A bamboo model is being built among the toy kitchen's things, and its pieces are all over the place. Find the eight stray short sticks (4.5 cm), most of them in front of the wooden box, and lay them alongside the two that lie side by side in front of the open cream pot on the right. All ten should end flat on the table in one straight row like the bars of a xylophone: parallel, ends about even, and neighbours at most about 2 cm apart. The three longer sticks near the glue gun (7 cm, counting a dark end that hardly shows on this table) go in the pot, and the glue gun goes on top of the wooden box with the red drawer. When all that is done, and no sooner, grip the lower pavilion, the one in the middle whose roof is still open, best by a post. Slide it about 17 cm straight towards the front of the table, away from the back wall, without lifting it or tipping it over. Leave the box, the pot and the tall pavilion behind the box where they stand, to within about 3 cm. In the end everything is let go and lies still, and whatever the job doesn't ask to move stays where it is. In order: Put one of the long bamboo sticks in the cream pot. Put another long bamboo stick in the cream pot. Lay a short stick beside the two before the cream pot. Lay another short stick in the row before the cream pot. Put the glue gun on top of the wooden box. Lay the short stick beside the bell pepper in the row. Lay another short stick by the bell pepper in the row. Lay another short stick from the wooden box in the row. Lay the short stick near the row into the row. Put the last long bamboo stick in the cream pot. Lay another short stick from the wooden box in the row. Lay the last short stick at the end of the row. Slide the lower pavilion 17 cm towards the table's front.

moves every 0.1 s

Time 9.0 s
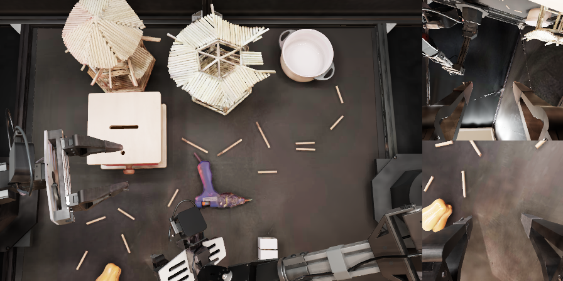C582 R480711222439578516577552537059 L469657262598510519479522595058

R504492504
R507485507
R514478517501500500467
R520476526501500500467
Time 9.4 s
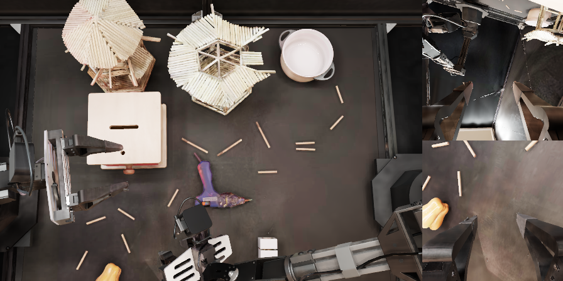C582 R484709224441579516578551537039 L469657262598510519479522595058

R520479528501500500479
R522484529502500499495
R525489529502500498500
R527490531503500498500
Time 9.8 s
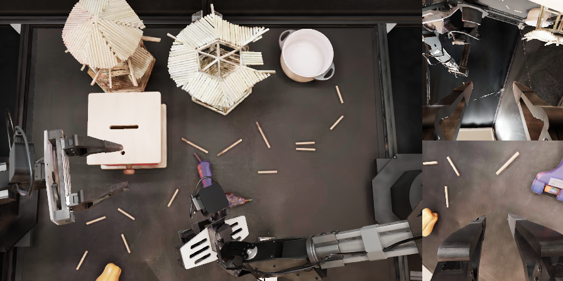C582 R492706235444581518580547538026 L469657262598510519479522595058

R517491522
R518494522502499498500
R521495525503499497500
R526495531503500496500
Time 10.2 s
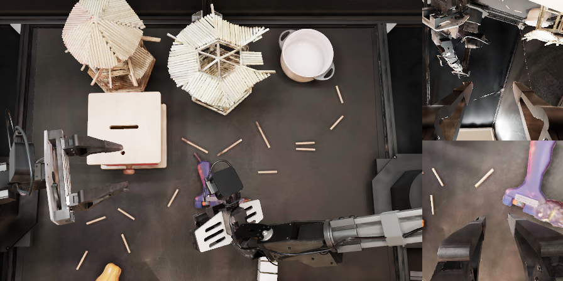C582 R500705243447582520581543539026 L469657262598510519479522595058

R518496523502500498500
R519497523503500497500
R523499525504500496500
R527499530505500495500
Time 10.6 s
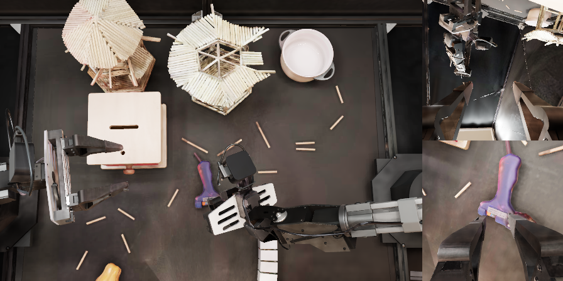C582 R508705251451584524583537541026 L469657262598510519479522595058

R519498523503501496500
R519499523503501496500
R522501525504500495500
R527502531505500494500
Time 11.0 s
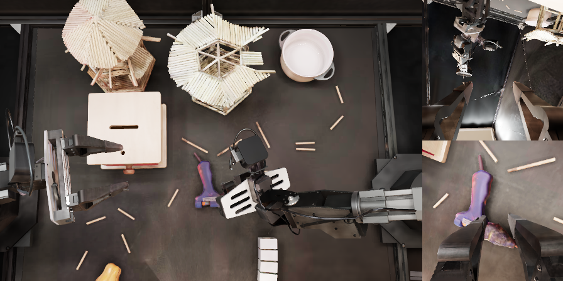C582 R515706260456585528585530542026 L469657262598510519479522595058

R519501523503500496500
R520501523504501495500
R523503525505500494500
R523503525505500494500
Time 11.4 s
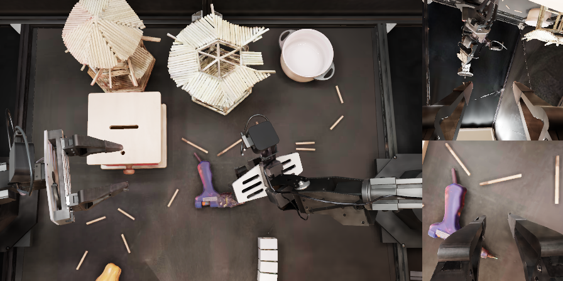C582 R522707268462587532587523543026 L469657262598510519479522595058

R523504527505501493500
R523505526506500491500
R522506524507500491500
R519505522507501491500
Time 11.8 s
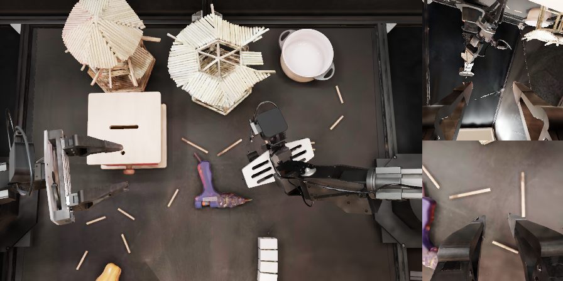C582 R530708277470587538589511544026 L469657262598510519479522595058

R515506517506500492500
R514507515505500493500
R510507510503500495500
R508507509502500496500
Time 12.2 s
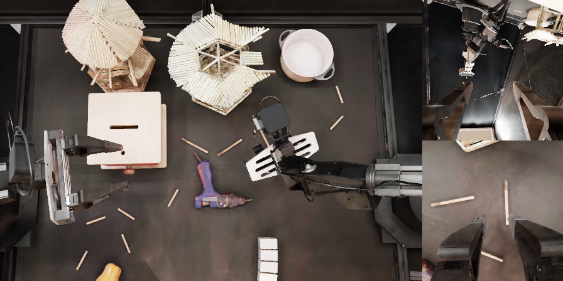C582 R533709281475587543590504544026 L469657262598510519479522595058

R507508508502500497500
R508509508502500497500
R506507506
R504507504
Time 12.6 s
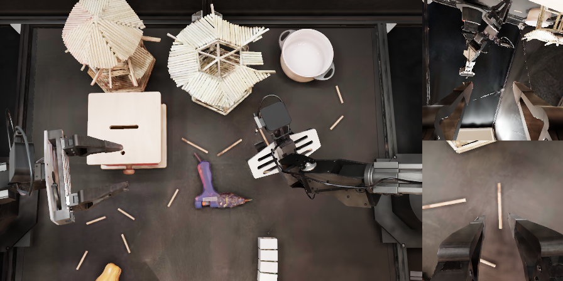C582 R535711283477587544589501545026 L469658262598510519479522595058

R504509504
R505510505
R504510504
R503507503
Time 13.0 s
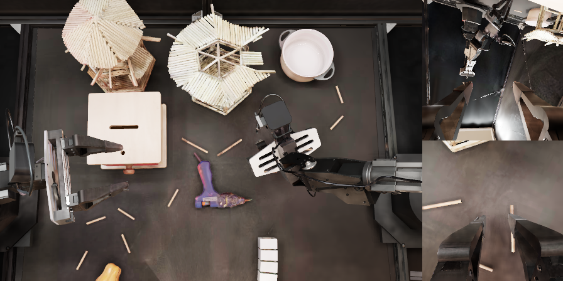C582 R536713284477587544589501545026 L469658262598510519479522595058

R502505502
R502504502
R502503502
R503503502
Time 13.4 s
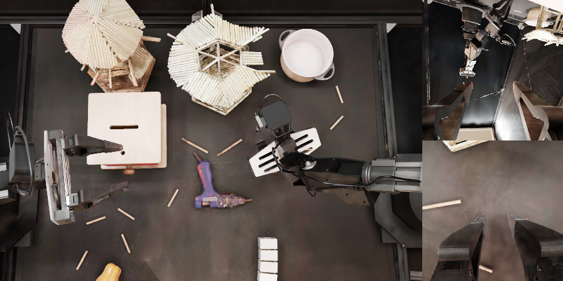C582 R536713284477587544589501545026 L469658262598510519479522595058

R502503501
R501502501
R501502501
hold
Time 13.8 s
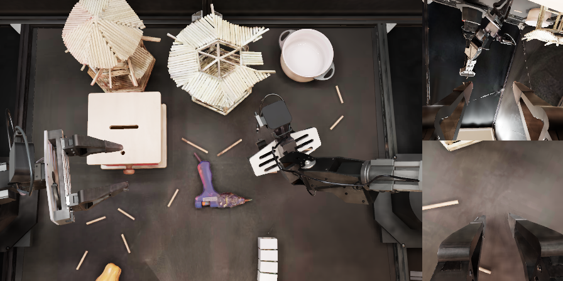C582 R536714284478587544590500544026 L469658262598510519479522595058

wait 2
R499496499500499499500
R498491498500498499500
R496489497498491499500
R493488497497485500500
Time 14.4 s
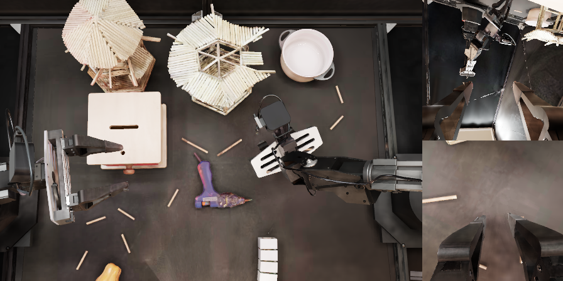C582 R537713283478588542586498551026 L469658262598510519479522595058

R491488497496481500500
R492489497495480499500
R492491495495479499500
R491491494495480500500
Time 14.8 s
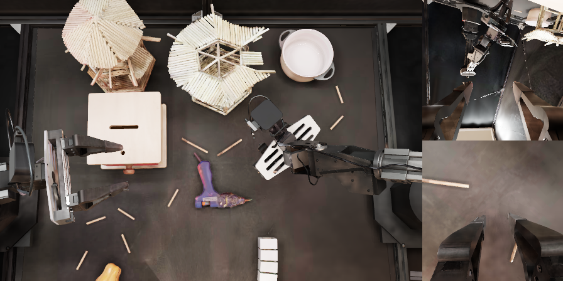C582 R536712282472592529570498572026 L469658262598510519479522595058

R489490494495480500500
R488488494496481499500
R486487494496481499500
R486487494496480499500
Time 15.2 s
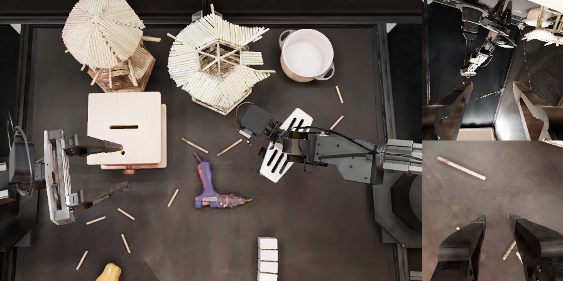C582 R534710280471594517548499588026 L469658262598510519479522595058

R485488493496480499500
R486489493497481498500
R486491492497480498500
R486491492498480497500
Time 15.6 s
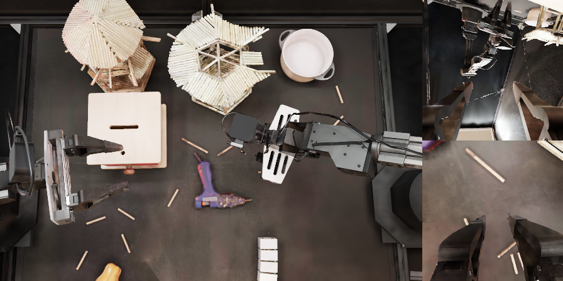C582 R531708277473596506523500597026 L469658262598510519479522595058

R487492493498480497500
R487492493498480497500
R487492494499479497500
R488492494499479497500
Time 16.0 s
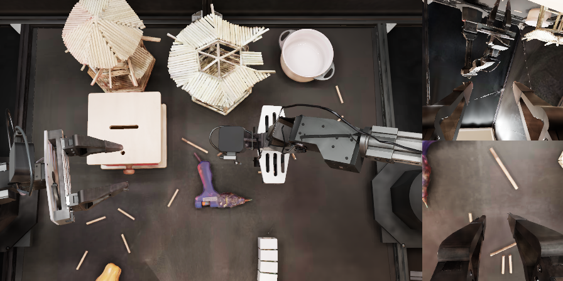C582 R529707275479598498497501600026 L469658262598510519479522595058

R488492494500479497500
R488492493500479497500
R488492493500479497500
R487492492500478497500
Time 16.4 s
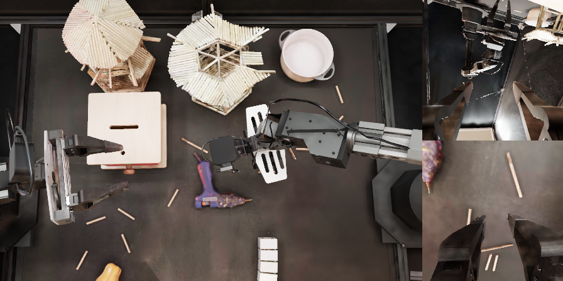C582 R527706274486599493472502596026 L469658262598510519479522595058

R487493491501478497500
R487494491501477497500
R487494491502477497500
R487494492502477497500
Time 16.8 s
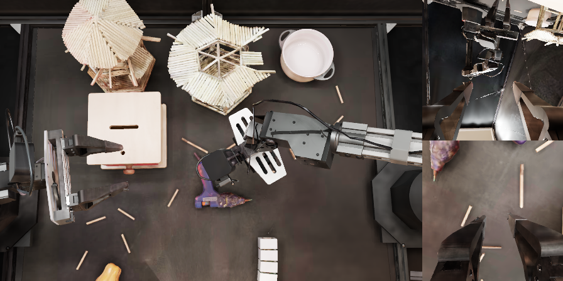C582 R525706273494600492447504585026 L469658262598510519479522595058

R488494492503477498500
R488494493503477498500
R488494494503477498500
R488495494503477498500
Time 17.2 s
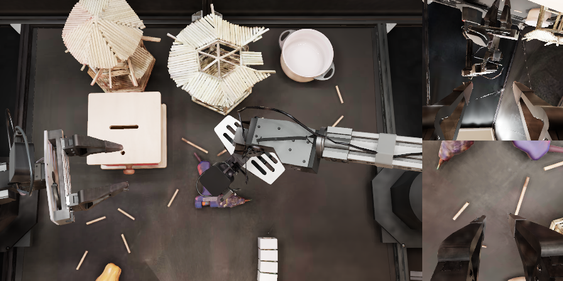C582 R523706272501600495427504568026 L469658262598510519479522595058

R488496494503479499500
R488496494503481500500
R485500497502487501500
R482504500501493501500
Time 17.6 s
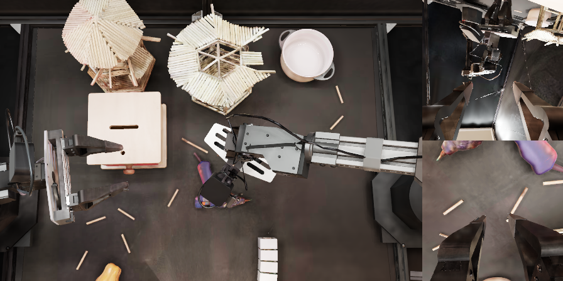C582 R520707272504600499416504554026 L469658262598510519479522595058

R484506503500497502500
R486507505
R490502504
R491501505
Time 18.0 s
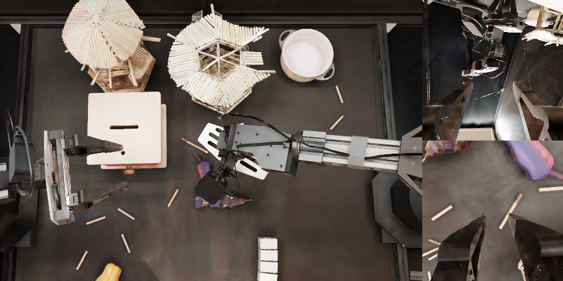C582 R518711273504600499415504552026 L469658262598510519479522595058

R491500505
R492501506
R492498504
R493499504
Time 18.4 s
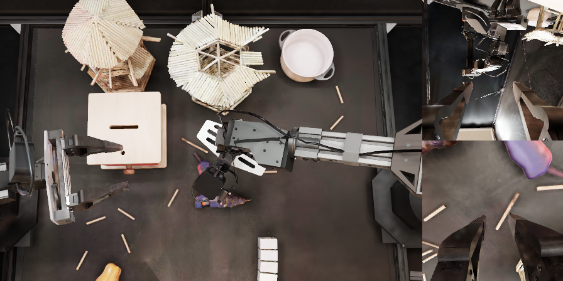C582 R517713275504600499415504552026 L469658262598510519479522595058

R493499504
R493500505
R493499505
R493497503
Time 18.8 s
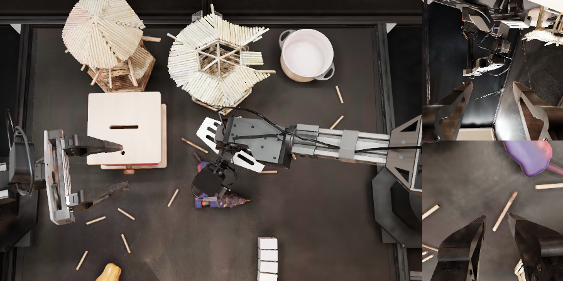C582 R517715277504600499415505552026 L469658262598510519479522595058

R493496501
R493494500
R493494500
R493493500
R494494500
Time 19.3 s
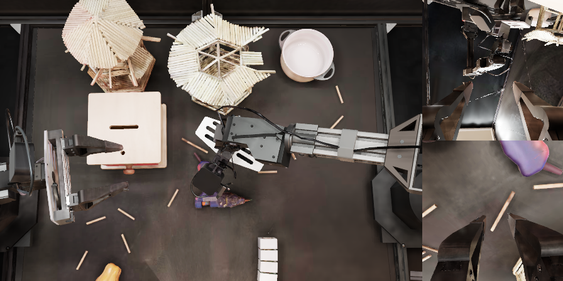C582 R516715277504600499415504552026 L469658262598510519479522595058

R495495499
R497496500
R498497500
R499497500
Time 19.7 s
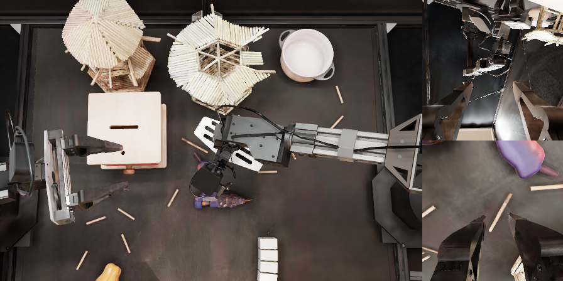C582 R515714277503600498414503552026 L469658262598510519479522595058

R499497500
R499497500
R499497500
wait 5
R500504500
R500506501
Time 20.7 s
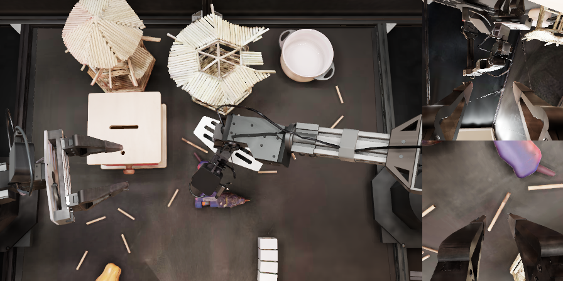C582 R515714277502600498414502552026 L469658262598510519479522595058

R500506501
R501509501
R501512501
R502512500
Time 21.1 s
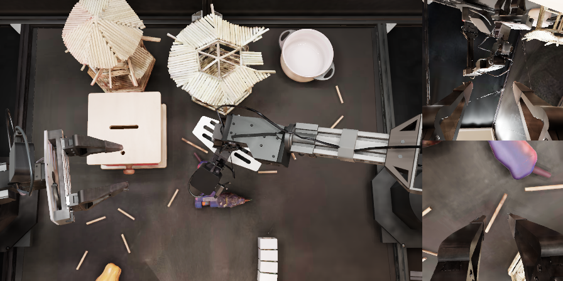C582 R514714277501600499414501552026 L469658262598510519479522595058

R503513501
R503514501
R504514501
R504513500
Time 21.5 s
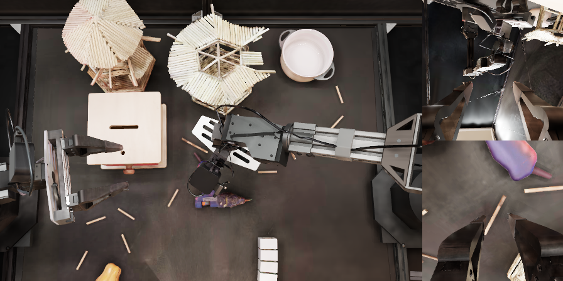C582 R513716278500600499414501552026 L469658262598510519479522595058

R504512500
R504513499
R504513499
R505514499499499497500
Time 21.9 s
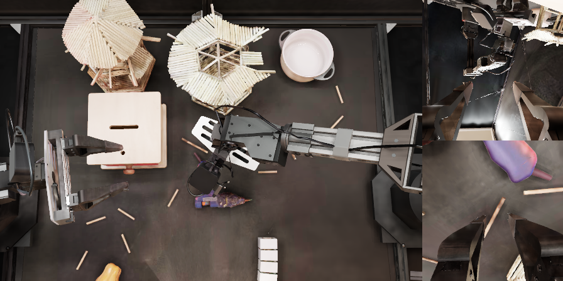C582 R513717278500600499414501551026 L469658262598510519479522595058

R505514499499500497500
R505514499
R506514499
R505513499
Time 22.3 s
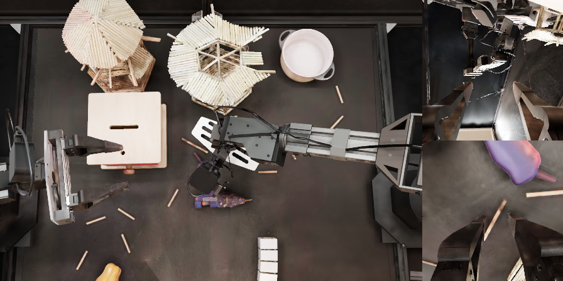C582 R513718278501600499414501551026 L469658262598510519479522595058

R500500500500500500500
hold
R501502500
R501502500
R501501500500500500474
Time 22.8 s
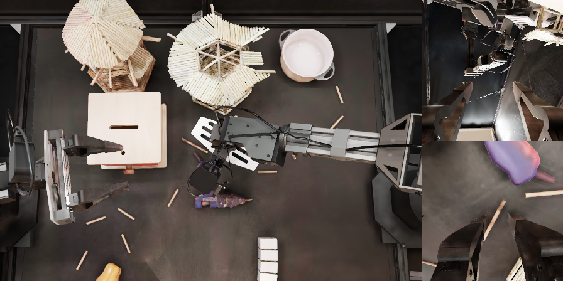C582 R513718278500600499414501551020 L469658262598510519479522595058

R501502500500500499474
R501502500500500499487
hold
hold
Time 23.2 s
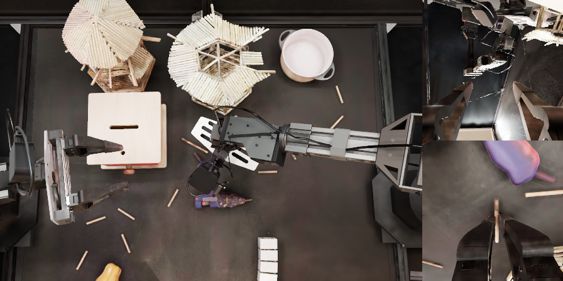C582 R513718278500600499414501551003 L469658262598510519479522595058

hold
R501496499
R501491499
R500480500
R499470501
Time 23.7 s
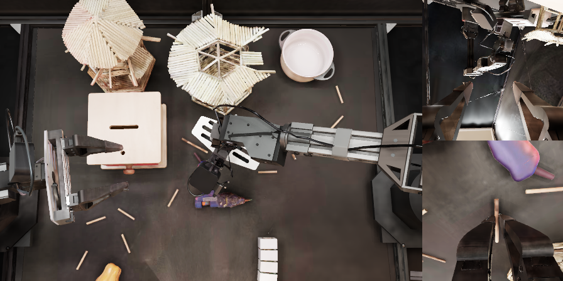C582 R513715278502600499414502551003 L469658262598510519479522595058

R498475501
R499486500
R499494500
R499496500
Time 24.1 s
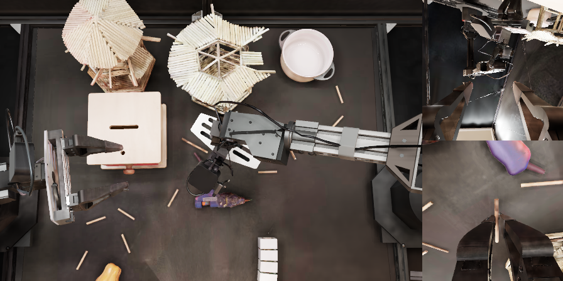C582 R513711278502600499414502551003 L469658262598510519479522595058

R499496500
R499496500
R499497500
R499498500
hold
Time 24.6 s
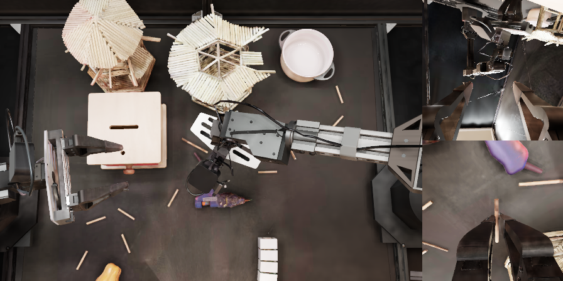C582 R513710278501600499414501551003 L469658262598510519479522595058

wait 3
R501495488
R502489476
R508478471
R514473470499500499497
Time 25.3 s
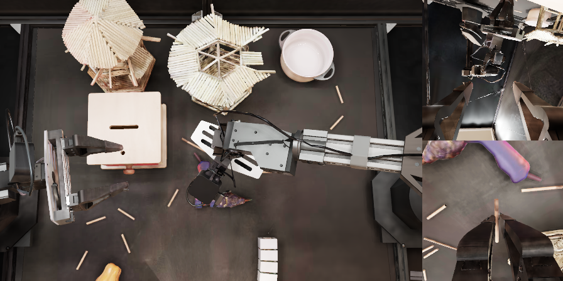C582 R514704272500600499414500551003 L469658262598510519479522595058

R525477489498508500497
R533485505497514501497
R526495510497512500497
R526499517497515500497
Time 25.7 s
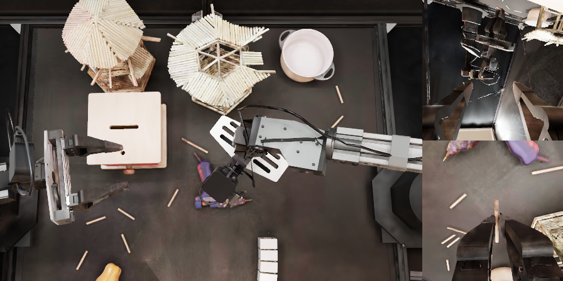C582 R522697273498600497421500561003 L469658262598510519479522595058

R530501519497518501497
R524501514497514501497
R525502518497515501497
R529503519496517501497
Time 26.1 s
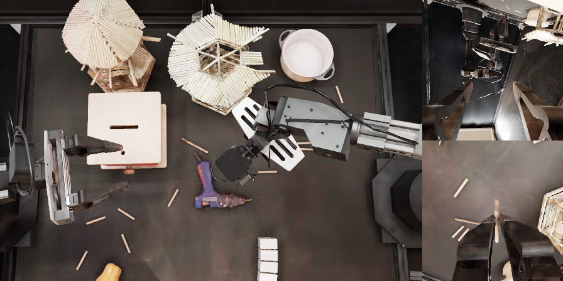C582 R530695279494600495433500575003 L469658262598510519479522595058

R523504515497514500497
R524504520497515501497
R527503521497517501497
R521503518497514501497
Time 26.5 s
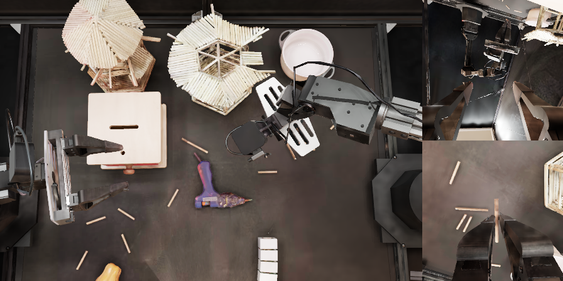C582 R538694286490599494448500585003 L469658262598510519479522595058

R521504522497516501497
R523504524497518501497
R519505519497514501497
R519504523498515502497
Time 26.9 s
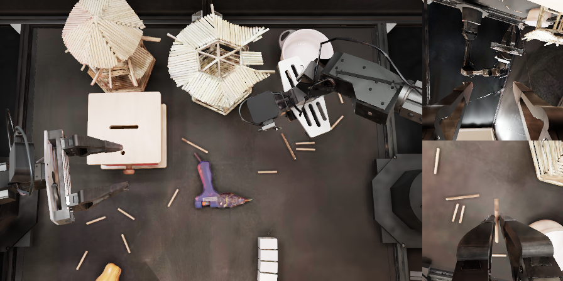C582 R543693294486599494464500593003 L469658262598510519479522595058

R519504526497517502497
R515504521497514501497
R516505525497516501497
R515503529498518502497
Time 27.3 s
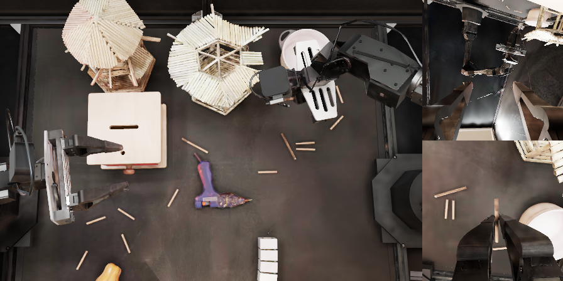C582 R548692303482598496481501598003 L469658262598510519479522595058

R511503524498514502497
R511502528499515503497
R510503532498518503497
R508504526498514502497
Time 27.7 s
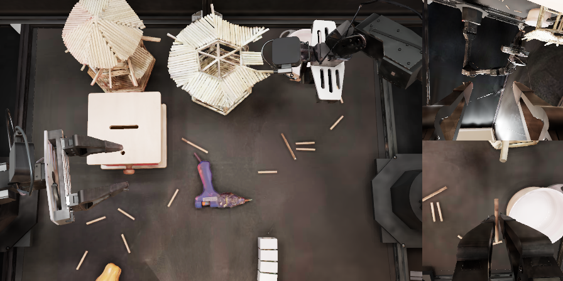C582 R552691313478597499499501600003 L469658262598510519479522595058

R509505529499516502497
R508505533499518503497
R507506527499514502497
R509509528499515503497
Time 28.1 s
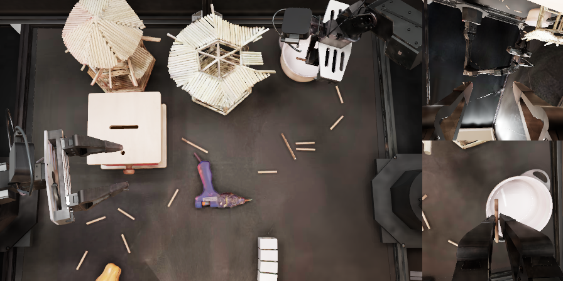C582 R555691322474597504517501599003 L469658262598510519479522595058

R509512530499518503497
R508518528499522504497
R508523524500523504497
R504528513500521504497
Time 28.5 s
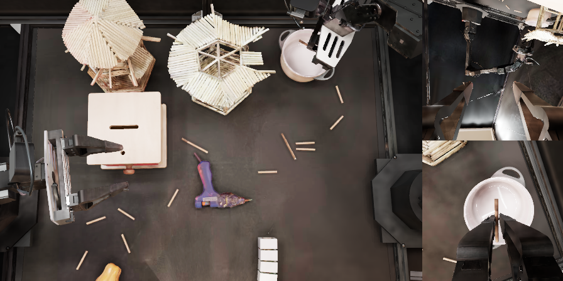C582 R557694331471595512541501591003 L469658262598510519479522595058

R503531504500520503497
R503532500499514502497
R502532498499507500497
R501532496498502499497
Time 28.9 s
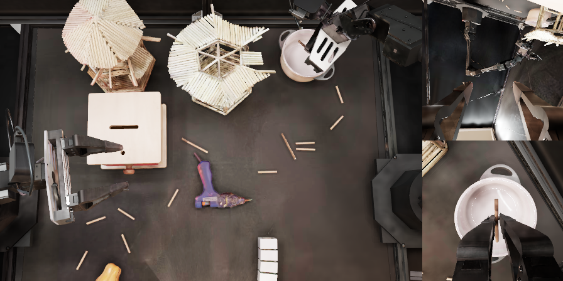C582 R558701333470594518554501584003 L469658262598510519479522595058

R500530496
R500523495
R501521495
R501521495
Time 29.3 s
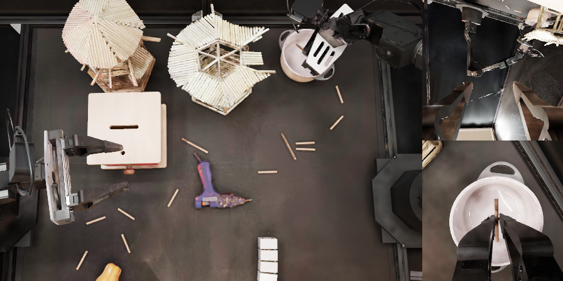C582 R558706333470594519555501583003 L469658262598510519479522595058

R501521495
R501517495
R501517495
R501518495
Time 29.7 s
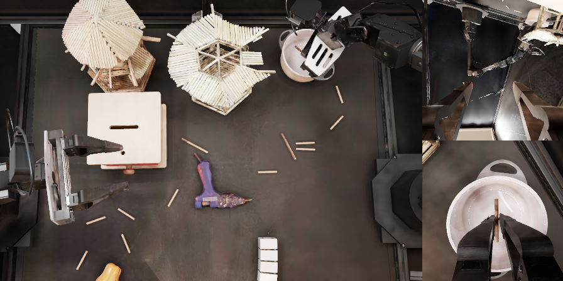C582 R558708333470594519555501583003 L469658262598510519479522595058

R501520495
R501519495
R501516495
R502514494
